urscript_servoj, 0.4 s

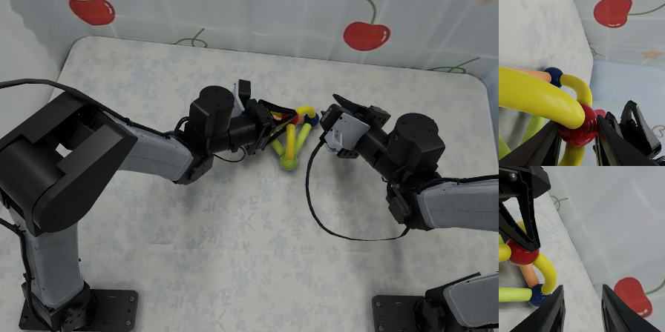R joints 19 92 21 58 -13 -51, 361 -143 127, 82 53 -22, 50 -47 73, 36. L joints -38 119 51 48 24 -82, 360 -59 83, 43 -85 -30, 14 -26 95, 34. Camera -11 2 696, 40 2 -92, 2 -100 -1
servoj([0.3371, 1.6043, 0.3604, 1.0141, -0.2304, -0.8956]) # right
rq_move(162) # right
servoj([-0.6627, 2.0769, 0.8975, 0.8404, 0.4184, -1.4362]) # left
rq_move(167) # left

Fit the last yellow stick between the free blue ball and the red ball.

servoj([0.2790, 1.2917, 0.4839, 0.3709, -0.2644, -0.9718]) # right
rq_move(161) # right
servoj([-0.6588, 2.0993, 0.8943, 0.8683, 0.4275, -1.4342]) # left
rq_move(255) # left
